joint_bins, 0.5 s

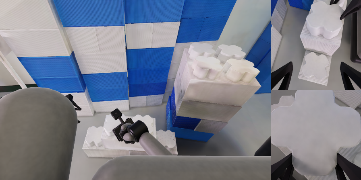R joints 16 -1 -44 -98 -16 55 -1, 413 141 353, 44 38 -81, 66 -75 1, 59. L joints -9 60 -18 -68 21 -29 -74, 445 355 438, 15 -74 -66, -98 -19 0, 75. Torso joints 283. Base. Camera 63 62 1019, 70 0 -72, 1 -100 0

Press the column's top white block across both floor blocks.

128 126 131 137 127 120 127 53 128 128 128 128 128 128 128 216 128 128 128 128
